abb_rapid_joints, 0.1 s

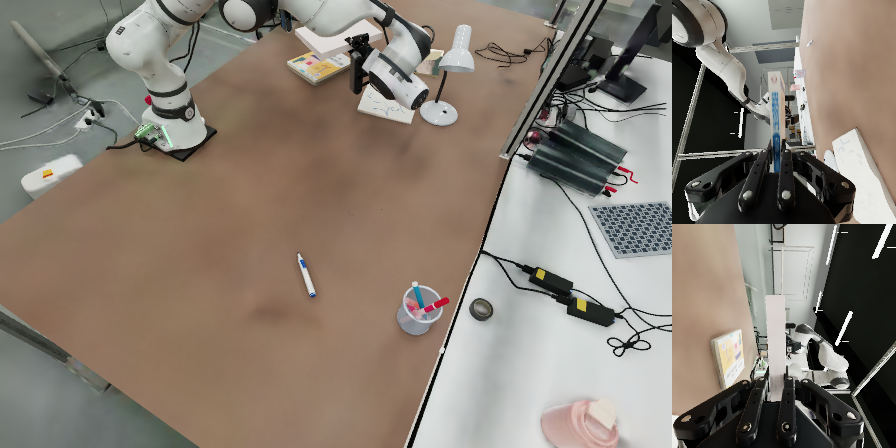R joints 13 49 14 -82 55 67 132, 376 -95 253, -89 46 -1, -4 -6 100, 23. L joints -70 16 -17 -141 121 99 -62, 256 -29 256, 88 -47 0, 3 6 -100, 16. Camera 861 -1163 862, -24 54 -80, 88 47 6
T_ROB_R: MoveAbsJ [12.7,49.4,13.6,-82.3,55.4,67.3,132.3], vmax, fine, tool0;
T_ROB_R: g_MoveTo 23.1;
T_ROB_L: MoveAbsJ [-70.5,15.9,-17.1,-141.0,121.1,99.1,-62.3], vmax, fine, tool0;
T_ROB_L: g_MoveTo 15.7;

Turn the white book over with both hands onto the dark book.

T_ROB_R: MoveAbsJ [12.7,48.4,13.3,-83.7,56.4,67.7,136.3], vmax, fine, tool0;
T_ROB_R: g_MoveTo 3.9;
T_ROB_L: MoveAbsJ [-70.3,16.0,-17.2,-141.3,121.8,98.9,-66.4], vmax, fine, tool0;
T_ROB_L: g_MoveTo 0.4;
